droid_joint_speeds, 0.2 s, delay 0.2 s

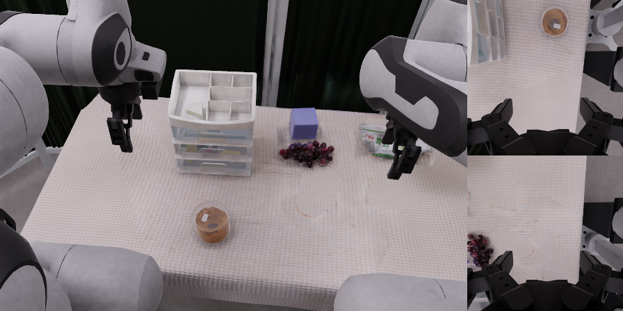R joints -1 -40 -1 -154 0 113 45, 325 -258 305, -3 2 -100, -100 3 3, 85. L joints 1 -40 0 -153 0 113 44, 332 257 312, -1 -1 -100, -100 -4 1, 85. Camera -208 3 911, 64 6 -77, 10 -100 1

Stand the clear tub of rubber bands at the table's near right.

[0.16, 0.09, 0.00, -0.10, 0.22, 0.16, -0.04, 0.00, -0.04, 0.00, -0.22, -0.11, 0.20, 0.21, -0.04, 0.00]
